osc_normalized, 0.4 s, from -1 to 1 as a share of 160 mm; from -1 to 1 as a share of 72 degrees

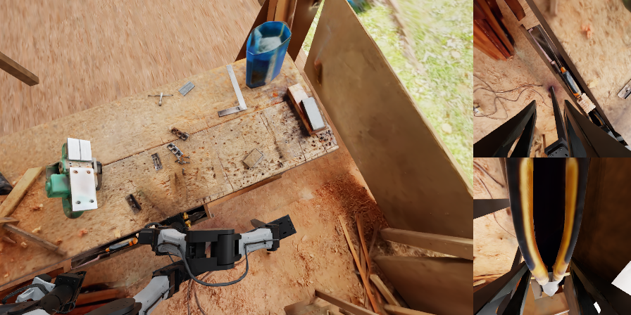R 181 151 -41, 22 -8 -97, 98 4 22, 56. L 121 499 120, 19 14 -97, 81 -58 8, 41. Camera 141 -98 871, 25 -10 -96, -37 -93 0

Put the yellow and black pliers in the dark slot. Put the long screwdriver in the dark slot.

[-0.001, -0.001, -0.001, 0.000, 0.000, 0.000, 0.68, -0.067, 0.084, 0.107, 0.009, 0.022, -0.116, 0.17]
